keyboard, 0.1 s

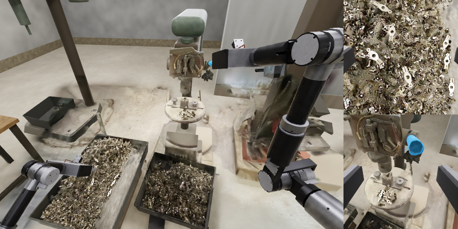R 176 189 538, -15 39 91, 99 0 16, 57. L -418 689 476, 9 82 57, 99 0 -16, 82. Base. Camera 1038, 0 60 80, 100 0 0

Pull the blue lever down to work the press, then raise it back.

R> x1 B 5 1 -0.3
